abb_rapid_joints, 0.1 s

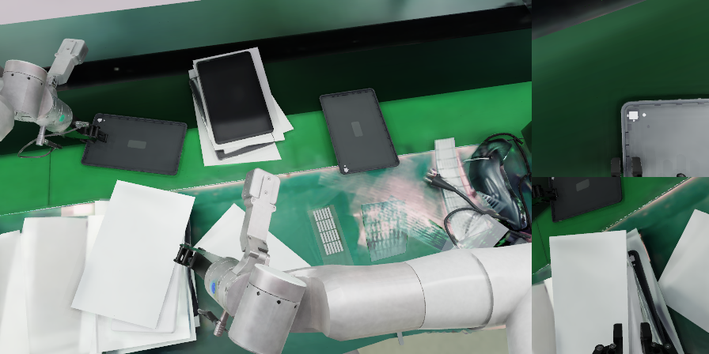R joints 60 11 -89 -120 128 -26 -74, 273 149 149, 38 49 -79, -7 -83 -55, 16. L joints -76 50 105 -52 -101 53 1, 520 443 -6, 21 0 -98, -1 -100 0, 10. Camera 123 19 852, 38 5 -92, 12 -99 0
T_ROB_R: MoveAbsJ [60.2,10.6,-89.4,-119.6,127.8,-26.4,-73.9], vmax, fine, tool0;
T_ROB_R: g_MoveTo 16.3;
T_ROB_L: MoveAbsJ [-76.5,50.3,105.4,-51.9,-101.2,52.8,1.2], vmax, fine, tool0;
T_ROB_L: g_MoveTo 10.2;

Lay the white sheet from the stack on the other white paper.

T_ROB_R: MoveAbsJ [64.0,0.7,-92.4,-109.9,130.9,-27.5,-79.2], vmax, fine, tool0;
T_ROB_R: g_MoveTo 15.1;
T_ROB_L: MoveAbsJ [-78.7,53.1,104.5,-55.8,-102.4,54.5,3.6], vmax, fine, tool0;
T_ROB_L: g_MoveTo 9.6;
